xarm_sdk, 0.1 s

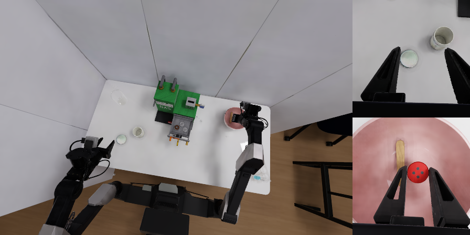R 550 -362 65, 45 -2 -89, -4 -100 1, 26. L 264 332 242, 76 -2 -64, -2 -100 0, 58. Camera 235 -16 952, 27 4 -96, 16 -99 0
right.set_servo_cartesian([549.5, -361.8, 65.0, 179.6, -26.6, -1.9])
right.set_gripper_position(222)
left.set_servo_cartesian([263.6, 331.8, 241.7, 179.7, -49.9, -0.9])
left.set_gripper_position(503)

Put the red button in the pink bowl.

right.set_servo_cartesian([550.0, -360.8, 52.7, 179.5, -25.9, -1.8])
right.set_gripper_position(127)
left.set_servo_cartesian([263.5, 331.8, 241.8, 179.7, -49.9, -1.0])
left.set_gripper_position(508)
